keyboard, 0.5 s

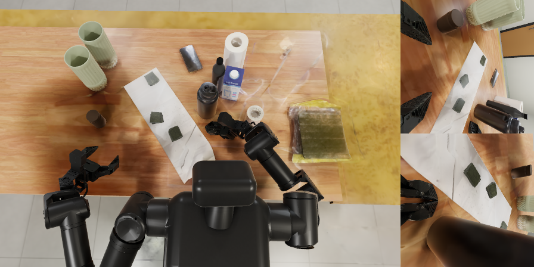R 25 1197 410, -69 67 29, 38 -1 93, 0. L -389 1071 271, 33 60 73, 92 -2 -40, 95. Camera 1210, -1 95 30, 100 1 0

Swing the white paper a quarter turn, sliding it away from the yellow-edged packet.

R> a17 f1 s13 q2 j1
